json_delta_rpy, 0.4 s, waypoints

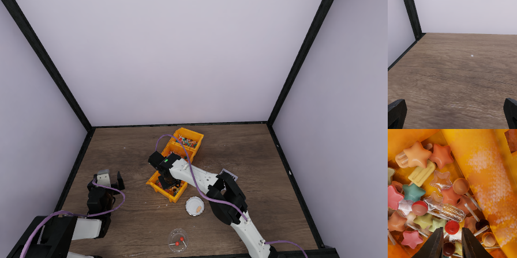R 341 41 38, 19 2 -98, 43 -90 7, 16. L 361 331 97, 95 21 -23, 20 -98 -5, 87. Camera -55 -30 873, 66 -5 -75, -5 -100 1

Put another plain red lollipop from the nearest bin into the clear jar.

{"right": {"position": {"x": -1.6, "y": -0.9, "z": -19.6}, "rotation": {"roll": -0.6, "pitch": 0.6, "yaw": 0.0}}, "left": {"position": {"x": 0.0, "y": 0.2, "z": 0.0}}}
